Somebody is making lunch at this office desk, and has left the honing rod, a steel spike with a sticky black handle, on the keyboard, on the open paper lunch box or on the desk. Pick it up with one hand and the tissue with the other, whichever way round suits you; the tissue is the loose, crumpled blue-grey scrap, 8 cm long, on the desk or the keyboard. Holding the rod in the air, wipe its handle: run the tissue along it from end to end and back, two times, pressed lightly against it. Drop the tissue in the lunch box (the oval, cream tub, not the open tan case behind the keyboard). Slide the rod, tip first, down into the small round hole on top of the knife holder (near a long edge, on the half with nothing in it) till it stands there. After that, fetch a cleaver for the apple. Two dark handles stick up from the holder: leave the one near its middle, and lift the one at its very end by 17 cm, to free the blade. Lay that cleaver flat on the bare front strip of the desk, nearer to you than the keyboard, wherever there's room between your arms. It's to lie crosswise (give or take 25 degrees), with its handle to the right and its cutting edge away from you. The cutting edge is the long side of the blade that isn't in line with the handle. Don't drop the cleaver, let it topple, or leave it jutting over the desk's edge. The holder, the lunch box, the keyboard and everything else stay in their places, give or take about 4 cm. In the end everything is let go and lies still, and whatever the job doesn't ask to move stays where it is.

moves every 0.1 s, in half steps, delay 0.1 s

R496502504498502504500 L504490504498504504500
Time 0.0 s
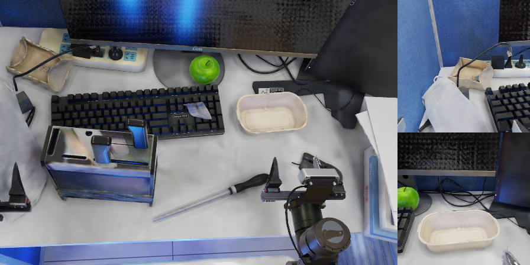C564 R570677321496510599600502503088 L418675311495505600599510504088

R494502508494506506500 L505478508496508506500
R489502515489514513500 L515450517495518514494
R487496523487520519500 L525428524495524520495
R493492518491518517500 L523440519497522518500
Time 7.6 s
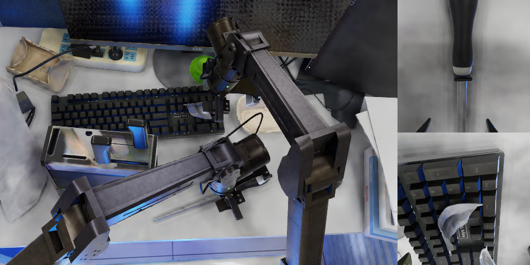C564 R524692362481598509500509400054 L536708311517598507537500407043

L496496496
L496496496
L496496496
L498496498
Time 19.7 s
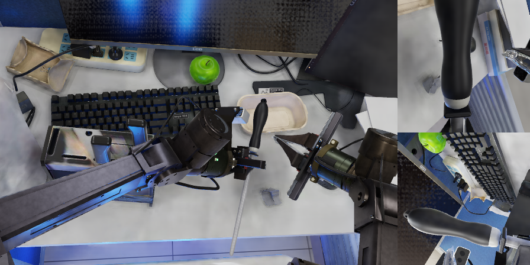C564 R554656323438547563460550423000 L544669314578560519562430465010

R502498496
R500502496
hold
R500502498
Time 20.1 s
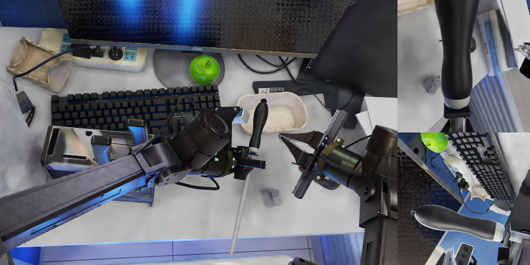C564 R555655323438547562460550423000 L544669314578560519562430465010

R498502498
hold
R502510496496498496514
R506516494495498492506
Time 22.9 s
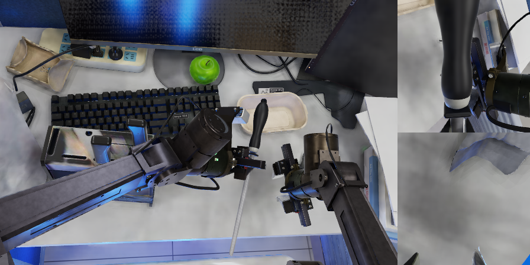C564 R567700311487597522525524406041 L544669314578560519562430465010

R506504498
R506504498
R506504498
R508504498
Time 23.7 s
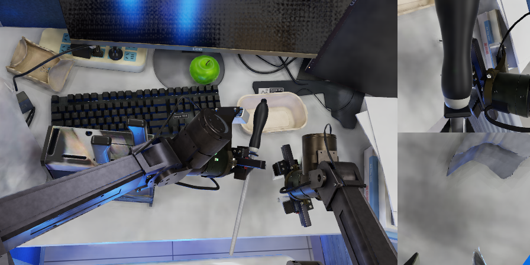C564 R567701311490597521525523406041 L544669314578560519562430465010

hold
R506500498500504500500
R512500497500510500500
R522502493498522500500
R533502490496532498500
R541504488496538498500
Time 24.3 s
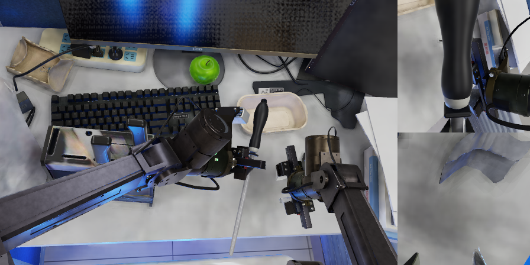C564 R570701311492597522518523404041 L544669314578560519562430465010

R543504487494540498500
R543504487494540498500
R537502486496536498500
R529502490498528500500
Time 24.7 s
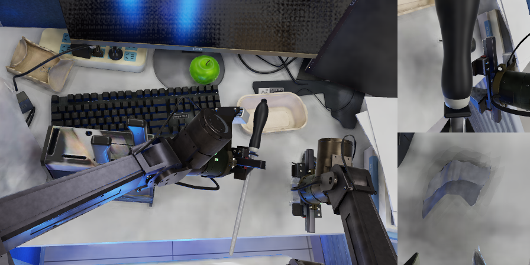C564 R577701309499598521494521402041 L544669314578560519562430465010

R523502489496522500500
R519502491496520500500
R516502493496518500500
R516500493498516498500
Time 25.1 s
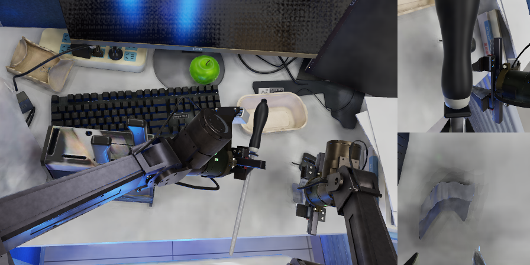C564 R582702307502598519480519404041 L544669314578560519562430465010

R514500495498514498500
R514500495498514500500
R514500493498514500500
R510500495498508500500
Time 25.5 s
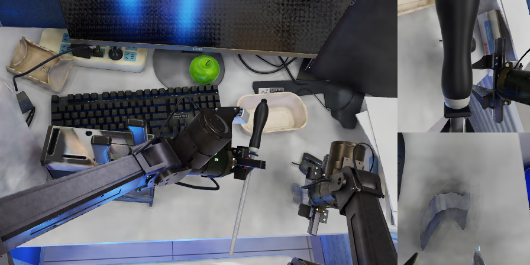C564 R584702307505598519472519406042 L544669314578560519562430465010

R504500496
hold
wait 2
R502500502494500502500
R502502506490500503500
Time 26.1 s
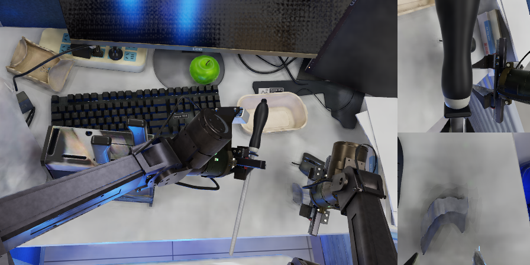C564 R585702307505598518470518406042 L544669314578560519562430465010

R503504516480500507496
R503506522471500510500
R502508526465500512495
R498508526463500514500
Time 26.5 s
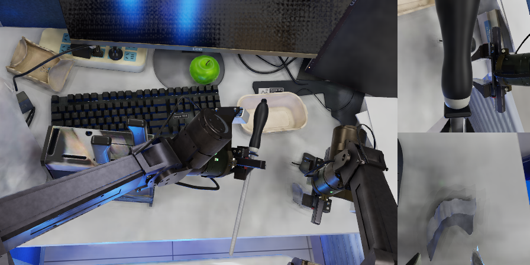C564 R586703311501600503469503405038 L544669314578560519562430465010

R499510524463500514495
R497510520463500516500
R494522508469500512500
R492532500477500511500
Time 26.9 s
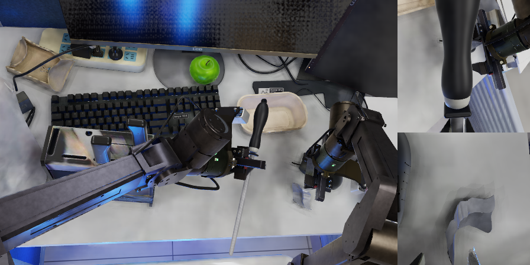C564 R587705317494598482469481407034 L544669314578560519562430465010

R491540489488500507500
R491546487496500504500
R493536490
R494526494
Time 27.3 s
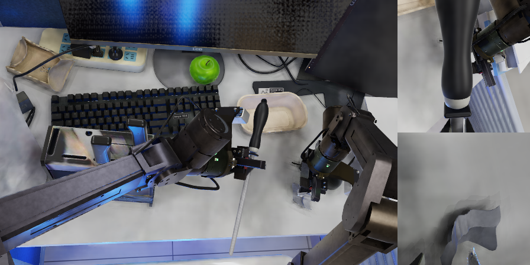C564 R587713315492596474469473409034 L544669314578560519562430465010

R496512498500500502467
R494506498498500502467
R494500498498500502481
R496500498500500502492
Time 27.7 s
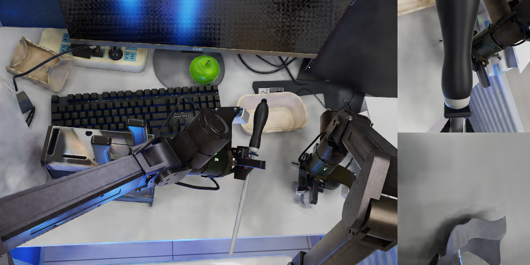C564 R587715315492596474469473409010 L544669314578560519562430465010

R496500498500500502492
R496500498500500502492
R496490498
R496480498
R492454500504500504492
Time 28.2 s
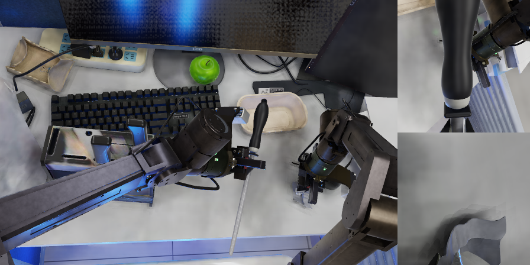C564 R586715315491596474469473409010 L544669314578560519562430465010

R488436499508498506492
R474424500515496515492
R462422500521496521492
R454422501526494528492
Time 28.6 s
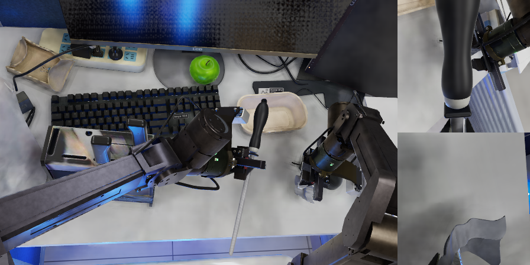C564 R583703316486597482472478407010 L544669314578560519562430465010

R454422501528494528492
R454422503530494528492
R452422505530494528492
R449422507530494530492
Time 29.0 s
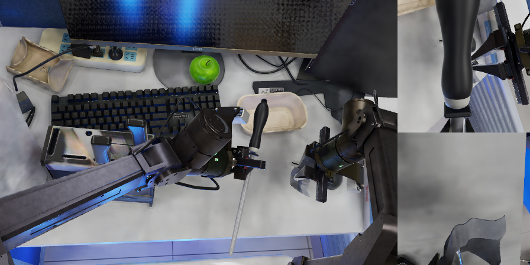C564 R574687316469595501477494403010 L544669314578560519562430465010

R449422507530492530492
R449422507532492530492
R447422509532494530492
R443424511532494528492
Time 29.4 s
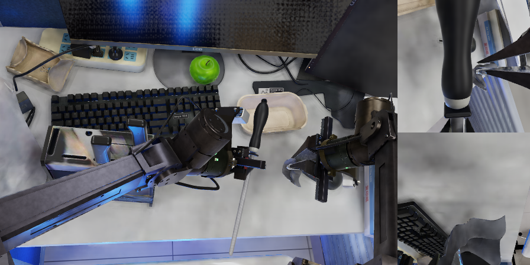C564 R566675317454587515480507402010 L544669314578560519562430465010

R439424510532494528492
R439430510532494528492
R441434514530496528492
R455450513523496523492
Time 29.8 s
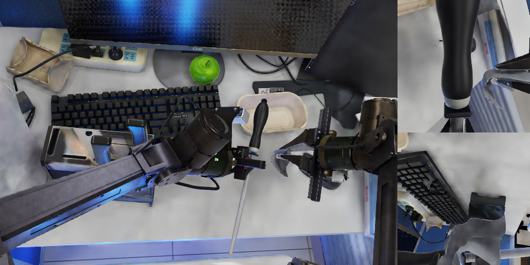C564 R556662318440575529481522404010 L544669314578560519562430465010

R467464510517498517492
R484482507509500509492
R492488505506500504492
R498494506
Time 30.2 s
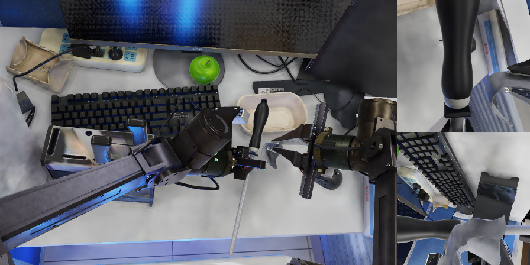C564 R551657319435567534480528406010 L544669314578560519562430465010

R498494504
R498494504
R496494504
R498496504
R498496502
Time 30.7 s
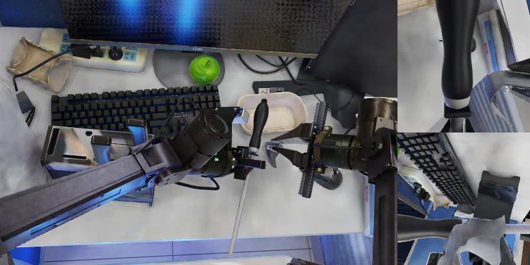C564 R551657320434567535480529406010 L544669314578560519562430465010

hold
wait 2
R498504502
R494508502500500496492
R490514503
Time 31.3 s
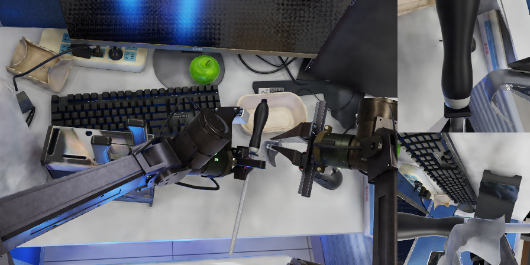C564 R550657320433566535480529407010 L544669314578560519562430465010

R488520503498502494492
R492520505496504494492
R498514504498504496492
R505504518
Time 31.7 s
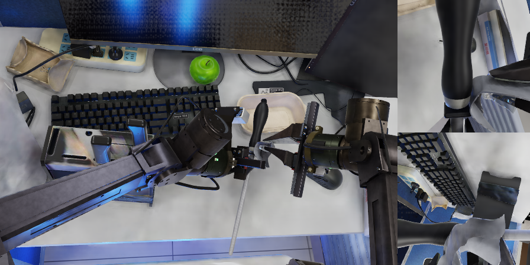C564 R548659320435567535480529406010 L544669314578560519563430465010

R510498533
R517488555 L502498496
R520480567 L505498490
R513486547 L507498488
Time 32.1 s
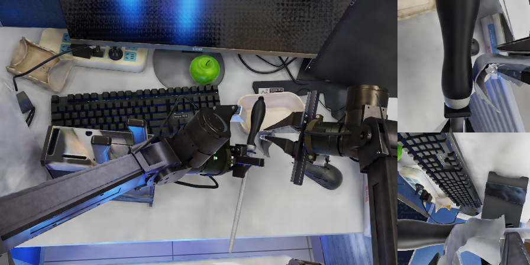C564 R549658327435568534480528406010 L544670315577561520564431466010

R513486545 L504498494
R514482559 L504496496
R511488547 L504496496
R506496534 L504496494
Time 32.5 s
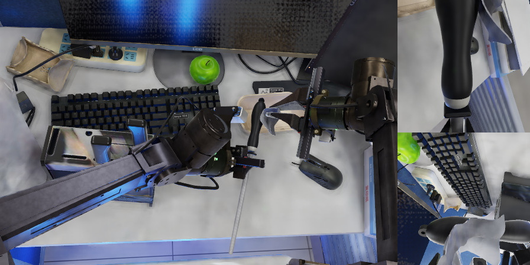C564 R551654338435568534479528406010 L544670315577561520564431466010

R504498534 L504496494
R502502528 L504496496
R501504516 L502496498
R501506490 L502496500
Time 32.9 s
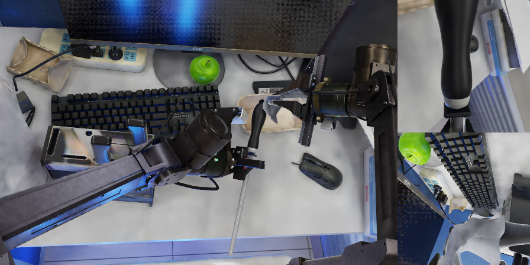C564 R552653343435568535479529407010 L544670314577561519563430466010

R500508470 L502496502
R493518443 L502496504
R483526425 L499496510
R483524443494498500492 L499492514
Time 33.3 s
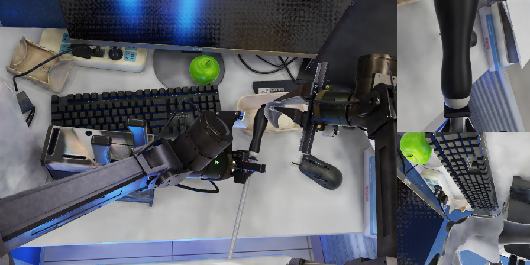C564 R552654335436567538479532408008 L544671312577562516563430466010

R483526445492498500494 L499490514504496498491
R484532439494500500494 L500494508
R489526451494500500494 L500496502
R494518466
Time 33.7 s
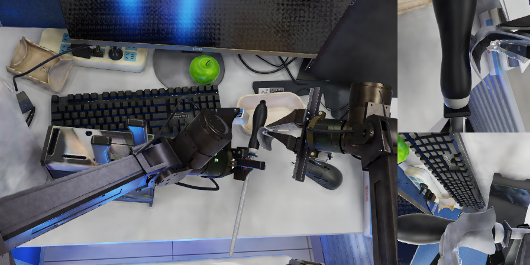C564 R549657326435567536479531407007 L544670314577561518563431465010

R494522468
R494520470494500498494
R497516480494500498494
R504510504494500498494 L502496502
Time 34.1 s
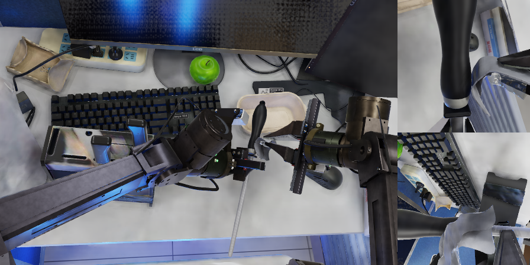C564 R548658322435567537480532407007 L544670314577561518563431465010

R507504522492500498494
R513494547494500498494
R522488563 L503502490
R517494547 L503504484496506500491
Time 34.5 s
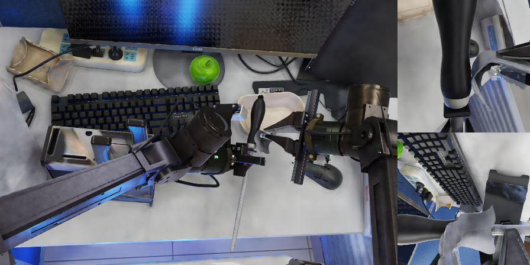C564 R549656329434567534480528406007 L544669316577560521563431466010

R515492547 L501506486496506500491
R518486559 L501506488
R515490549 L501506488
R508498539 L501504488
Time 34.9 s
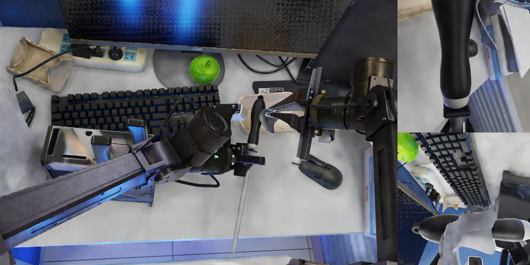C564 R551654338435568534480528406007 L544669315577560520563430466010

R506502538 L501502490
R504504532
R501506516 L498500504
R501508488 L495498512
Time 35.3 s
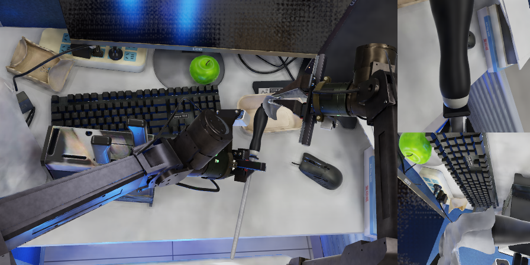C564 R552653343435567535480530407007 L545670312578560516562429465010

R500510468 L495498514504494500491
R494518441 L495498514504494502491
R485528425494500500494 L495498520504492502491
R487526445492500500494 L497494520504492500491
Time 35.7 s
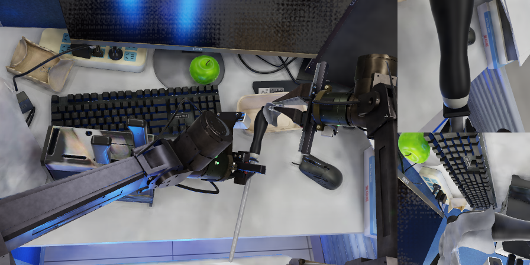C564 R552654337436567537480532407007 L545671312578561515562430465010

R487526447494500500494 L499492512504496498491
R489528445
R491522453 L500502496
R494518466 L500502496
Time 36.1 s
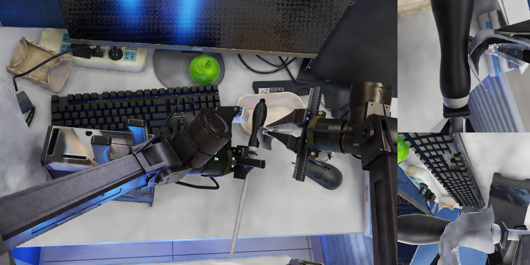C564 R549657326435567536480531407007 L544670314577560519563431465010

R494522464 L500502496
R496520472494500498494
R497516484494500498494
R499514490494500498494
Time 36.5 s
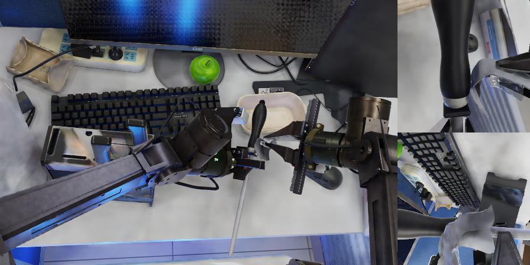C564 R548659322435567537480532407007 L544670314577561518563431465010

R508502493494500498494
R518492497492502498494
R524484499494500498494
R526480500 L496506500
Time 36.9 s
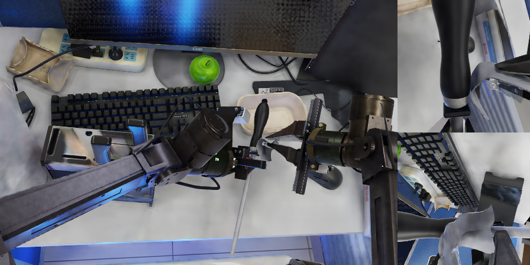C564 R550657322436568535480529407007 L545668314579558518560429464010

R516488499 L492512502498498506491
R504496496 L492516504498496506491
R500502496 L492514505498496506491
L494512506498496504491
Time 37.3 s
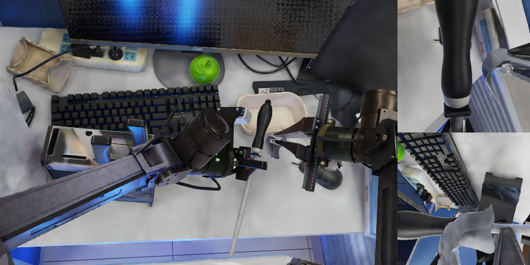C564 R552655322436568535480529406007 L545668313579559518561429464010

L496510504
L498506502
L498506500
L498506500
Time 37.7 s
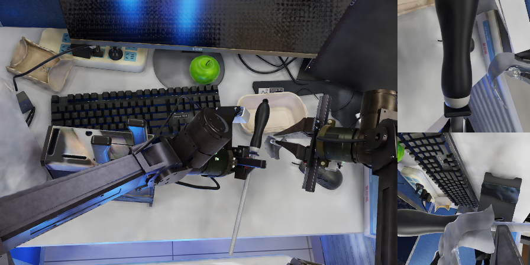C564 R552655322436568534481529406007 L545669314578560518562430465010

hold
hold
hold
R508500506500498496494 L494486498502498502491
R517502513500496492494 L488470497504496502491
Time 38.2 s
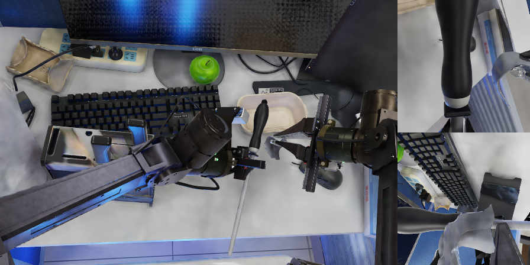C564 R552655322436569534481529406007 L544669314578560518563430465010

R531508524499492482494 L478444497510492505491
R538514530499490476494 L474422496514490503491
R540518533500488472494 L472418496514490503491
R536524532500488472494 L468424498516492505491
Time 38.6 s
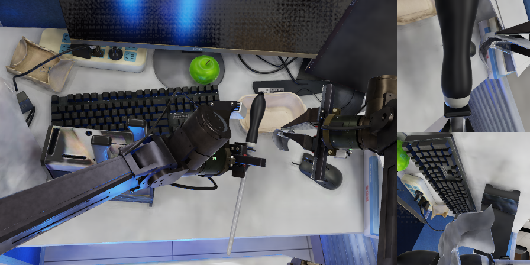C564 R557656327441574531488530405007 L540660313575561525566433465010

R532528536500488472494 L464430500516492507491
R530530538500488472494 L462428502518492507491
R522520527499490480494 L474448502514494503491
R518524529501490478494 L472450504516496503491
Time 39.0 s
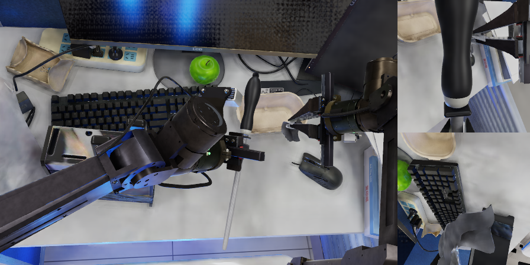C564 R563660334450582527500531405007 L535647314572560535570439463010

R516530533501490476494 L468444504520496503491
R520536541502488472494 L462428506524494503491
R516524531501492478494 L474440506518494501491
R514526531501492478494 L471448508518496501491
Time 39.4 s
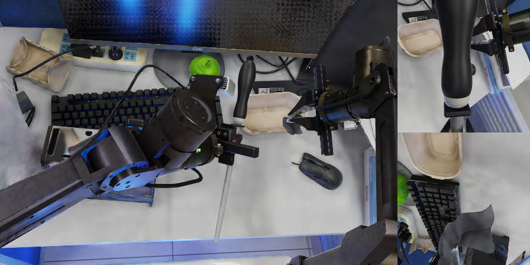C564 R565666340459588523510530405007 L529636314570557543571443458010

R514532537502490474494 L465450508520496503491
R515542545502488470494 L457434509524496503491
R513544547502486468494 L453422515528496500491
R513544547502486468494 L453426517528496500491
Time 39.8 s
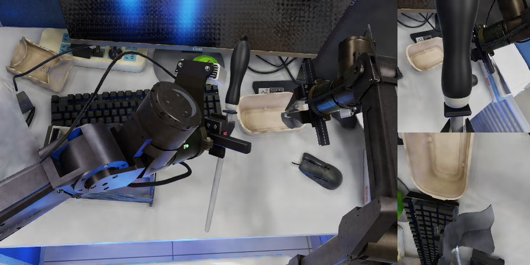C564 R567672346470593521521527406007 L524626315569552550572449453010

R511540543502488470494 L457438517526496502491
R511542545502488468494 L457440515526498502491
R509546547502486466494 L453438517528500502491
R507542543502488468494 L457442515526500500491
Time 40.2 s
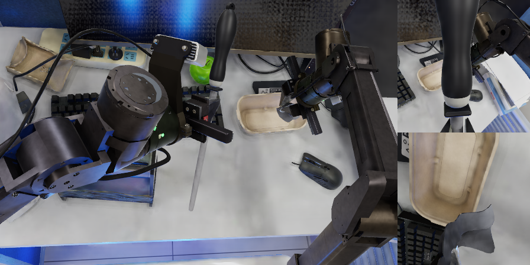C564 R567681354484597518534522409007 L516614318569543559573457447010

R508544541504488468494 L457440517526500498491
R507546545504486466494 L455438519528500498491
R508542541504488470494 L463446516524500497491
R506548532504490472494 L461446516524502497491
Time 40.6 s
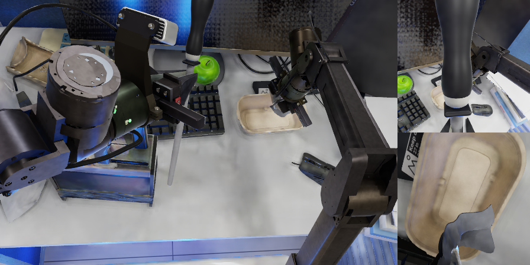C564 R566691362501599517548514413007 L505603323567532566574466442010

R504552530504490474494 L457446519526504498491
R507544524503494478494 L465456516522504497491
R507550514503496484494 L459458516522504495491
R507558510503498490494 L453464519524506497491
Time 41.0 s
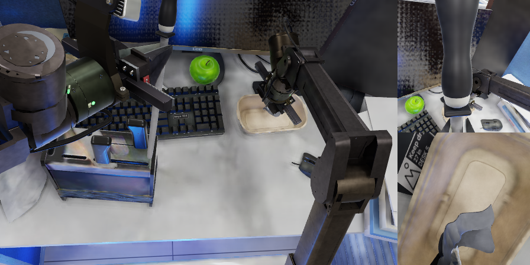C564 R566700365510598518553510416007 L498596326568523569573471438010

R508546506502500492494 L465472516518506499491
R508530506502502494494 L463474514522506497491
R508518506504502494494 L455480515524508495491
R508514504502502494528 L441488518526506496491
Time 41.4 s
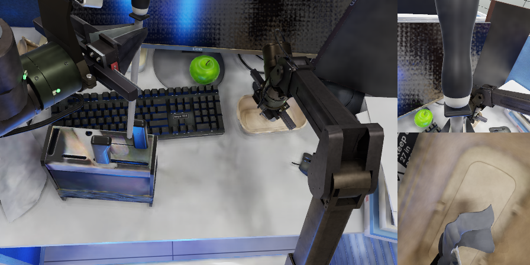C564 R566708366511598518554509417007 L489592329570515570571478434010

R508506502502502494528 L441492514528508496491
R508500502502502494521 L451508507526510496491
R508498502502502494500 L456518503524510495491
R508484500502502494500 L466524498522508495491
